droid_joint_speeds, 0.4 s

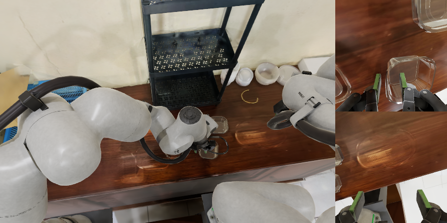R joints -10 -33 -32 -154 -20 124 -8, 273 -553 231, 0 0 -100, -28 -96 0, 91. L joints -33 33 -27 -124 15 162 -53, 260 -239 24, -6 -22 -97, -24 -95 22, 38. Camera -15 -50 978, 45 -7 -89, -14 -99 0

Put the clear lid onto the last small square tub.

[0.00, 0.00, 0.00, 0.00, 0.00, 0.00, 0.00, 0.00, 0.19, -0.32, -0.16, -0.12, -0.13, -0.26, 0.04, 0.59]
